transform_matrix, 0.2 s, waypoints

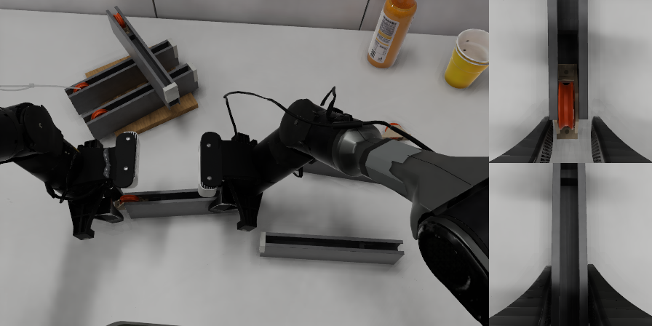R 305 47 37, -10 56 -82, 99 16 -2, 21. L 278 198 32, 1 -28 -96, -99 -16 3, 27. Camera 25 -23 687, 47 5 -88, 10 -100 0
right matrix: -0.122 0.987 -0.105 0.305 0.814 0.160 0.558 0.047 0.568 -0.017 -0.823 0.037; gripper: 0.021
left matrix: 0.164 -0.986 0.013 0.278 -0.947 -0.161 -0.276 0.198 0.275 0.033 -0.961 0.032; gripper: 0.027

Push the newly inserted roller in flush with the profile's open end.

right gripper: 0.000
left matrix: 0.168 -0.986 0.022 0.273 -0.948 -0.168 -0.270 0.223 0.270 0.024 -0.963 0.031
